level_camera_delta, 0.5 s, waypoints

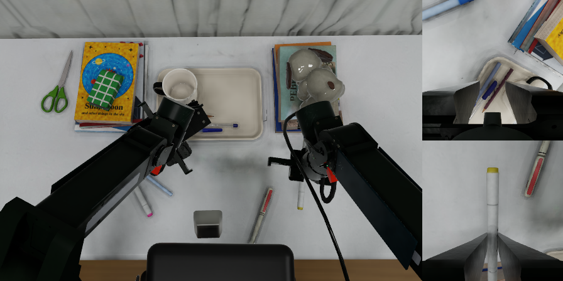R 186 759 129, 0 100 1, -99 0 14, 12. L -106 789 225, -3 92 40, -52 -36 78, 38. Camera 843, -1 97 26, 100 1 0

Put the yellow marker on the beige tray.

R407498559507578504488 L465503434489414472501
